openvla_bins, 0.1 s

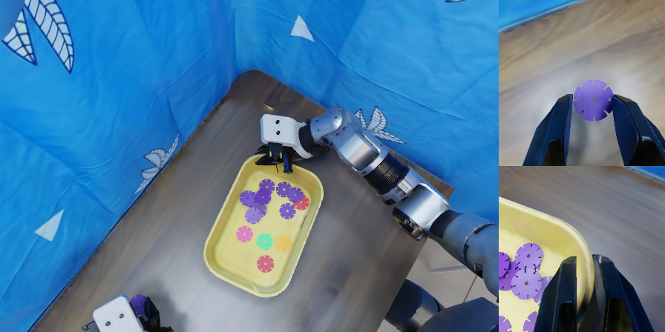R 22 -16 737, -74 29 61, -1 -91 42, 11. L -184 236 641, -28 -33 90, 88 -45 11, 30. Camera 755, 0 -31 -95

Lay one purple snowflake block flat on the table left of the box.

128 128 128 128 128 128 0 114 141 131 124 124 113 83
